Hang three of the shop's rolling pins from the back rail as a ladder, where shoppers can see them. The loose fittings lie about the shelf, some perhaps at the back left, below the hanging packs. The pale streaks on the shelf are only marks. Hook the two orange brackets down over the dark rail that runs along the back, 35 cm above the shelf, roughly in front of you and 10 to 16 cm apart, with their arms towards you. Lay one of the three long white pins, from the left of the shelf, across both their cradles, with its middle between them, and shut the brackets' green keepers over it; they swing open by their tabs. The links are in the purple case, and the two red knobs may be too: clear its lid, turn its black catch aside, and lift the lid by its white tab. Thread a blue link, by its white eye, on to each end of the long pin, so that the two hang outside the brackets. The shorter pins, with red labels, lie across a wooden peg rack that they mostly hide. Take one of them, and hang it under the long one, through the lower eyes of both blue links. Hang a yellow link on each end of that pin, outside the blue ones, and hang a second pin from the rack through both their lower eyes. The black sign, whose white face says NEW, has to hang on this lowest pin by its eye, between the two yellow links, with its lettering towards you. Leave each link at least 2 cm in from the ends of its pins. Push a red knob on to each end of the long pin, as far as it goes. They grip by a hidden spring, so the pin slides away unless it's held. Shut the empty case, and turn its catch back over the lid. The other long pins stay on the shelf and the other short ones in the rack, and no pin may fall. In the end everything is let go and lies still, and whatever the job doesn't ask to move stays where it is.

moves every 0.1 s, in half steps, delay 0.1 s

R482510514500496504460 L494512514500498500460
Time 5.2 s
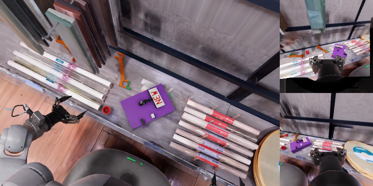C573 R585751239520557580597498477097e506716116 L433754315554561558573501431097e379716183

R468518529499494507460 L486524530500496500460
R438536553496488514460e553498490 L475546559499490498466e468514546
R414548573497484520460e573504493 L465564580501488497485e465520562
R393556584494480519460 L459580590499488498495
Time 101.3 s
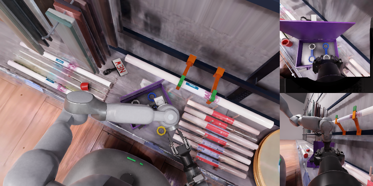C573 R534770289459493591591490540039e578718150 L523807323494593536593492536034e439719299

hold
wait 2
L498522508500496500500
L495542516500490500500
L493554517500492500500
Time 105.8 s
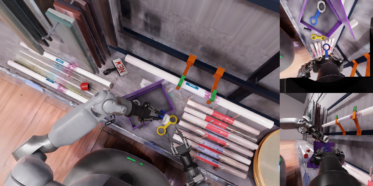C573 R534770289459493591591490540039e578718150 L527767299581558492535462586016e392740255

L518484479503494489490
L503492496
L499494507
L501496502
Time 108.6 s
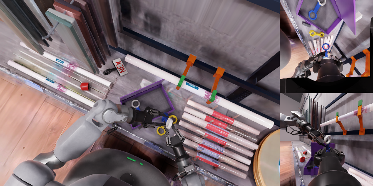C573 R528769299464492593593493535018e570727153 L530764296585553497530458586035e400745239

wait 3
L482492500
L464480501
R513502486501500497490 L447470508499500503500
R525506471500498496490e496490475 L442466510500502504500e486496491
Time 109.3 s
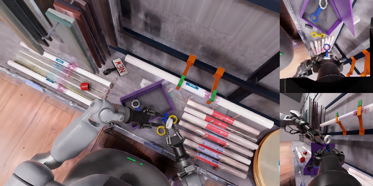C573 R529768299465492593593493535018e571726152 L525763295584555496531460586035e398745239

R568516471496490488490e516476480 L464486513502502508500e505502502
R609518478494486485490 L492504511501502511500
R647518478497488477490 L503522510500506518500
R646524468498486474490 L503534514499508523500
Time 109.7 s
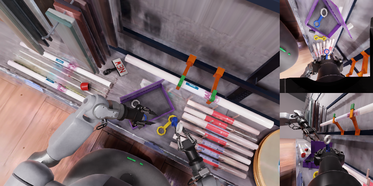C573 R543770294456496590589487543018e575722151 L519763297578562494536463585035e398744243

R647524460499490473490e514486501 L498556526505516543500
R649518457503494471490e497502499 L491576539510524558500
R647504453507502476490 L484574547518528563500e541446671
R646494452510506476490 L473576546524528566500e533414682
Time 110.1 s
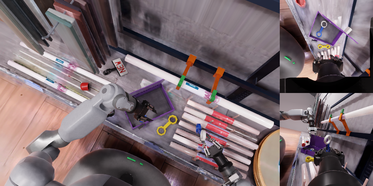C573 R573772284447504585580467551018e576721152 L516778304546588489561477576035e406737270

R645480450509512479490e416578513 L462574548529530564500
R650462454512522484490 L455576542530532561500
R630454458504522486490 L457568534525528548500e548412599
R610454464499522489490 L462556527523522535500e542442557
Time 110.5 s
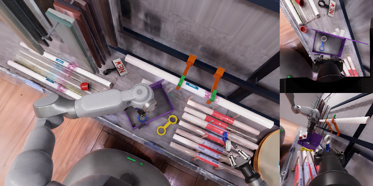C573 R600767274456506590579455541018e567729153 L508792312505600504582494557035e413721297

R574460474496516493490 L476538515516514521500
R551470484494512497490 L492520502507510510500
R529480491495508498490 L489528506509512509500
R524480494495506498490e492502493 L483544507516516512500e518478517
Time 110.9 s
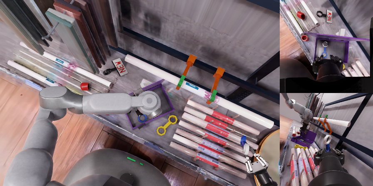C573 R612760270465510593581453535018e568726148 L503799315494599514587499550035e418715303

R543462495484514500490e493492479 L481548499515516510500e515478519
R563434496478522501490 L483538502511516508500
R576400507462528502490 L493520499506508503500
R578386519448532505490 L504506498
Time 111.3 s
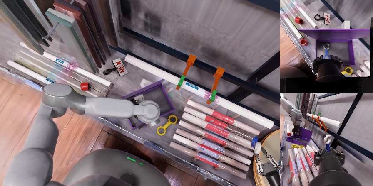C573 R622753269477524594587461531018e570722143 L499807316489597522591501542035e420712305

R553378535449524502490 L509500495e509482513
R533392541450520504490 L507498496e508476516
R499436537470512503490 L505496502
R470474529487502498490 L506498499
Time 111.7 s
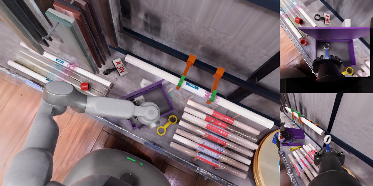C573 R633729276493555583594476524018e584704141 L500807316489597523591500542035e421710307

R471508513 L504500495
R488502504 L504498498e505486509
Le503486510
hold
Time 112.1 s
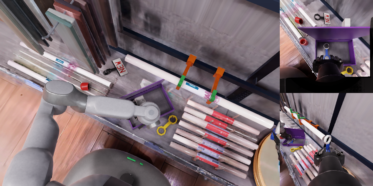C573 R629730278492557582594477525018e586702142 L500807315489597523591500541035e421710307

hold
hold
hold
hold
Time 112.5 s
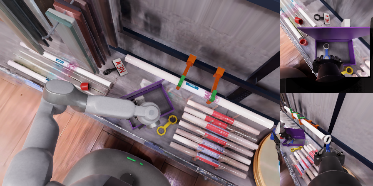C573 R629730278492557582594477525018e586702142 L500807315489597523591500541035e421709307

hold
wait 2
R491498505 L497522504497502499500
R482496509499502498490 L498544508497504499500
R476498510 L489558513
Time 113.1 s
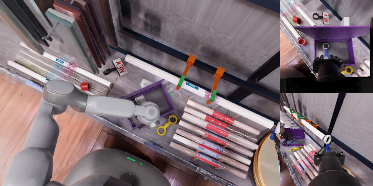C573 R629730278493558581594477524018e586702142 L501810316491597522592500540035e421710307

R474500511 L489558513
R488504507 L490544510
R495510503e503486494 L490530507
R493514504504500507490e499494494 L496514505501500502465
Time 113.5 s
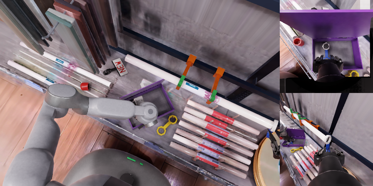C573 R625730280494558582594476524018e585703142 L499819318491597522592500539035e422713305

R488518504505500513490 L496506500501500502465
R481516508510500524490 L497502499500500500477
R474512511517500532490 L497502499498500501486e505488509
R472508515517500532490 L498490501498500501486e502482512
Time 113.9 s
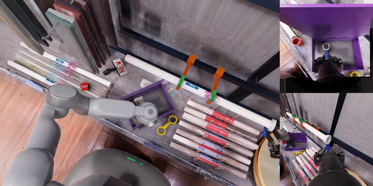C573 R622731282487551585596486523018e584705142 L499820318491597522592500539015e422713305

R468506517515500528490 L495478503501500502486
R474502514508500516490e492512502 L497458499
R479502511503500505490e500496496 L498446496
R487500505 L502436499
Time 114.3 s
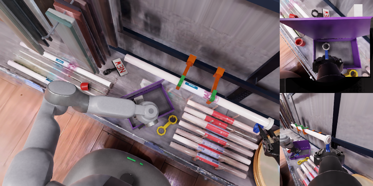C573 R617732285481541589598499522018e581711143 L499814317490597522592501539015e422710307

R492500502 L502432499
L506438490507500501490
L511448478513500502490
L512432464504518486490e468462517
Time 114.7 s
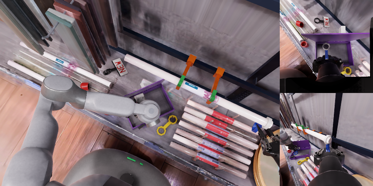C573 R616732285481542589598499522018e581710143 L500802316489596525592500540015e419704310

Re509484495 L511408465496532466490e400452512
Re508482494 L498402479495542448490
L499410473494550438490
L489434474503546446490
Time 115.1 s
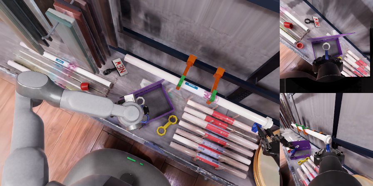C573 R616732285480542589597499522018e582708142 L502783310530593521594468512015e396694308

L491450480515540451490
L493474479513528468490
L486492487510514485490
Re508484494 L499490494513514486490e469496476
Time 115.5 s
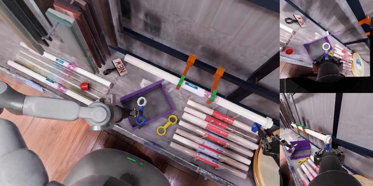C573 R616732285480542589597499522018e582708142 L501776308555581520583446490015e373687300

Re508482494 L494494494513516486490e465494473
L496486493528526476490
L499478489541538467490
L490480476546544467490
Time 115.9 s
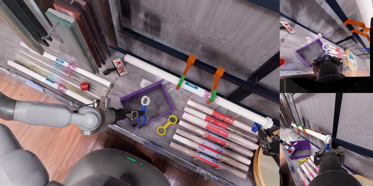C573 R616732285480542589598499522018e583706141 L503771306572566522569437464015e366685294

L493472483550546467490
L494462485547544468490
L494452489545540469490
L494460497533530478490e488500486
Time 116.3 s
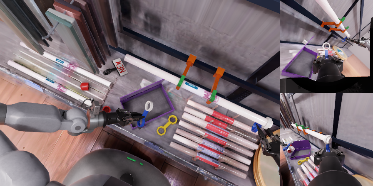C573 R616732285480542589598499522018e583706141 L504761301592536512532443424015e361681290

Re507486496 L495474498519520485490e492504489
Re507486496 L497484506510508493490
L496498509
L497502506
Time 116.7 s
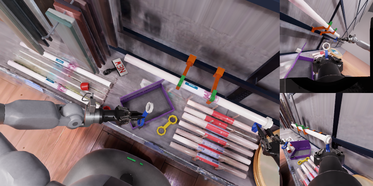C573 R616732285480542589598499522018e584704141 L504756300597526503516451414015e359681288

L497502504
L497502504
L497502504
hold
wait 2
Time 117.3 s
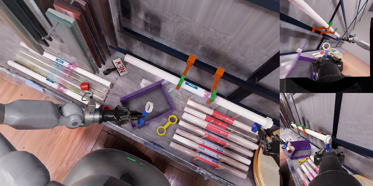C573 R616732285480542589598499522018e583704141 L504756300596526504516451414015e359681288

hold
R479500511
R459500522
R431500532
R420498541
R412498543
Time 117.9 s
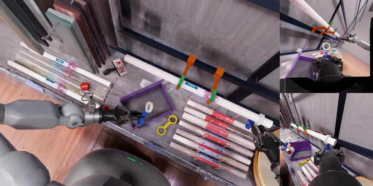C573 R608732290481542589598499521018e583706141 L504756300596526504516452414015e359681288

R413498542e502508512
R413498542e506504515
R412502540
R428500534
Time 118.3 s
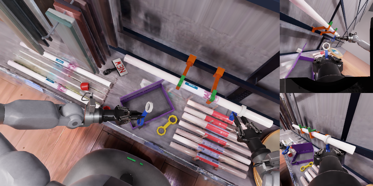C573 R593732298482542589598499521018e583709144 L504756300596526504516452414015e359681288

R440500527
R467500515501498502522e510492506
R484500504501498502522e512484498
R499502498497500499518
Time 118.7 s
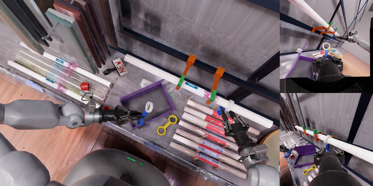C573 R583732303480541589598500522027e583711147 L504756300596526504516452414015e359681288

R500500500499500498506
hold
hold
hold
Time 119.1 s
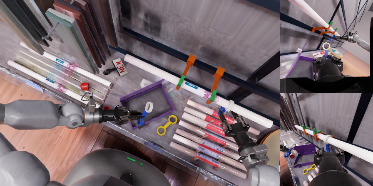C573 R583733303480542589598499522039e583709146 L504756300596526504516452414015e359681288

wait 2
R503490480
R509480461
R494476438506494506500
R475478423510488510500e476452425
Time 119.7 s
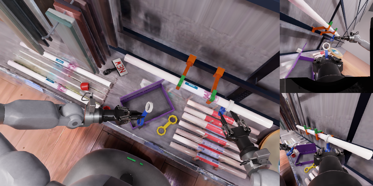C573 R583731297479541589597500523039e582707142 L504756300596526504516452414015e359681288

R431508444515480519500e471482450
R394530471518472525500
R373550486509476534500
R371552496501480536500
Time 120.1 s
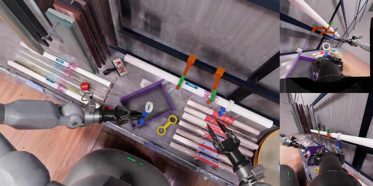C573 R563734287457526586590514541039e576707134 L504756300596526504516452414015e359681288

R371538510496486536500
R377536516491490534500e460566526
R399524515492494527500e462558522
R423516516493498522500
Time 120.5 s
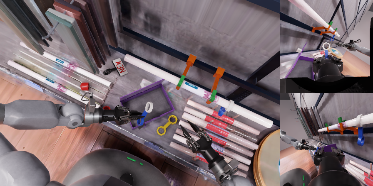C573 R541741289446519582582533547039e572716137 L504756300596526504516452414015e359681288

R454510511494500514500
R472504506496498509500
R461510512493500513500
R440518516490500519500
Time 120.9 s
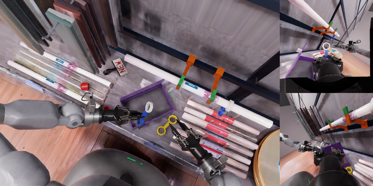C573 R532743291443518580578542546039e567722140 L504756300596526504516452414015e359681288

R414526517485498526500
R406532519481498528500
R422526515485498524500
R445520511491500516500e493514517
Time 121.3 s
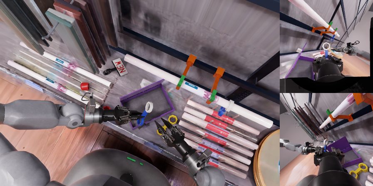C573 R516749294440517578569559541039e562729145 L504756300596526504516452414016e359681288

R477512508495502507500e507500510
R490508498
hold
hold
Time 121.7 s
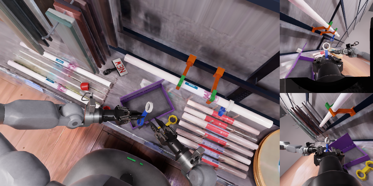C573 R511751295439517577567564539039e561731147 L504756300596526504516452414016e359681288

hold
R491502514501498502500
R482502526
R471506538
R464508544e504520546
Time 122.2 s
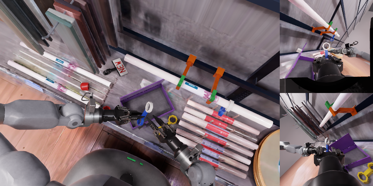C573 R509751299438516577566564540039e561732150 L504756300596526504516452414016e359681288

R469506535e512510539
R476508522
R488508511500500500461
R496502505500500500461
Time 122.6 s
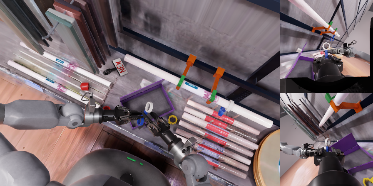C573 R503752305438516577566564540033e561735157 L504756300596526504516452414016e359681288

R501502502500500500473
R500500500500500500484
R500500500500500500484
R498500501500500500484
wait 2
L500500500500500500521
L500500500500500500521
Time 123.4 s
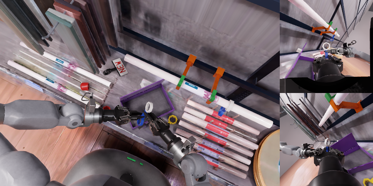C573 R503752305438516577566564539017e561735157 L504756300596526504516452414017e359681288

L500500500500500500518
L500500500500500500505
hold
hold
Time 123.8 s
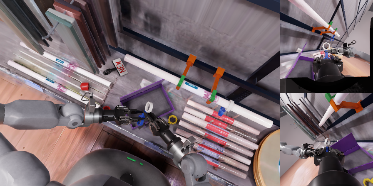C573 R503752305438516577566564539017e561735157 L504756300596526504516452414036e359680288

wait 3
L479494500
L459488499
Re522488502 L440486498500500500464
Re527486504 L431486494500502500464
R503504496 L454498502501502502477
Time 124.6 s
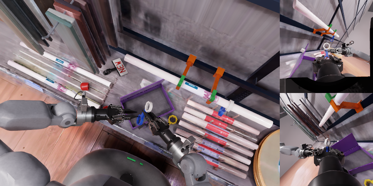C573 R503752305438516577566564540017e562735157 L494753301596526504516452414014e355675285

L481508510
R505492497 L487514523503502501500
R511482494501500497490 L484518538
R486464530502502487490e520498533 L466514572512500501500
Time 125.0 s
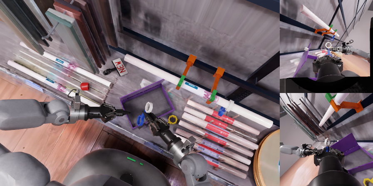C573 R503751305438516577566564540017e564734159 L488755304596527503516453413000e353672283

R461448568506504481490e509518572 L451510599519502501500
R423438586514510475490 L445512604523500506500
R409450589520518469490 L450512597525498509500
R396456578525520471490 L468512563519500510500
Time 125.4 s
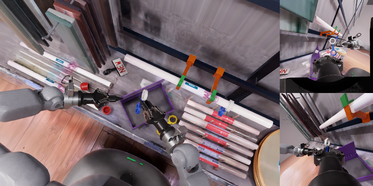C573 R495744321452523584583544535017e560739172 L478758324595529507517467407000e354672283

R404466571528524472490e429538576 L482510543514500509500
R423484550522518482490e447524558 L491514530514500509500
R436494534515512490490 L493518529515500510500
R466502525510510493490 L507544526522504520500
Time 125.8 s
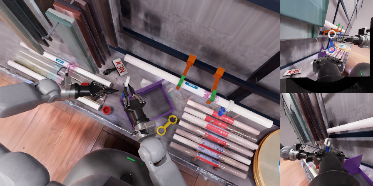C573 R483738333467516593593525528017e548746183 L475761331593535510519478404000e354672283

R472498515507506496490 L518570529529504530500
R471492536515514494490 L525558516524504524500e514536509
R459486558525520491490e457506564 L522542502516504517500e509530504
R447472583528522501490e441502593 L513518500506502508500
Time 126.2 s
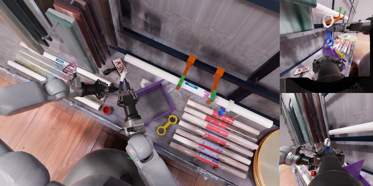C573 R479736340479507597597517520017e540747190 L477773336586549515519498402000e356676285

R453458602530522509490 L509502495
R476452592525516516490 L504498498
R499454575516510521490
R523474535509506513490e559466573
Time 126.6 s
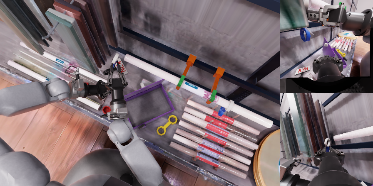C573 R474726358493487599597523509017e530747208 L478774336585550516518500402000e357678286

R526494498e561480524
R518514486
R511504494
hold
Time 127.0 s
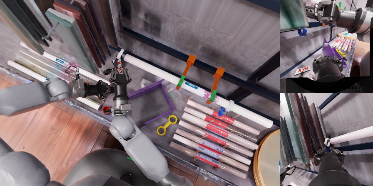C573 R477724360495484599596525509017e538743215 L478774336585550516518500402000e357678286

hold
hold
hold
hold
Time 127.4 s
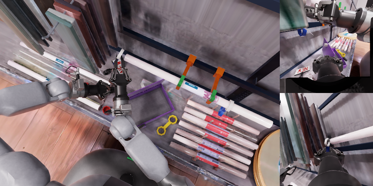C573 R478724360495484599596526509017e539743215 L478774336585550516518500402000e357678286

hold
R508494494501498502490 L509504479
R517486484502496504490 L520508460
R521488484 L523512449
R523496488e537490501 L519514451
R512504493e532486510 L513512461
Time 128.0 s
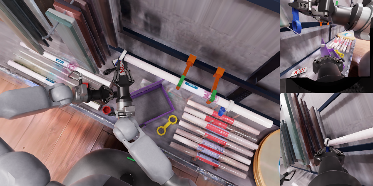C573 R481722357494483598596527511017e542742213 L482775329585550516518501402000e357678286

R504508498 L511512465
R499514498496500493490 L517522455499500503500
R505518497492500486490 L523532440498500505500
R505508497496500488490e528486510 L517524448
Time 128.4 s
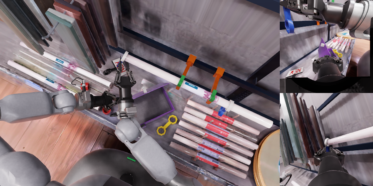C573 R482724357494485599596524510017e547740215 L486778322584551517518501402000e357680286

R511506494492500484490e538480512 L515528456496500509500
R513510491486500474490 L515542456497500515500
R513504491490500481490 L519530456498502508500
R515500490491500482490 L514538463498500508500e510532497
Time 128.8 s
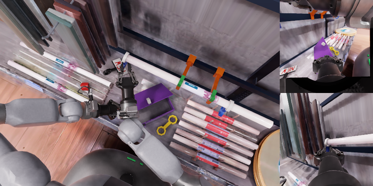C573 R484725356492493599599511508017e554737216 L490785312581557515518500402000e360685287

R518502488489500479490 L511556465498500513500
R516498492494500485490 L512540471498500508500
R514500492 L507544483498498510500
R514500492e520490496 L503562480497498515500
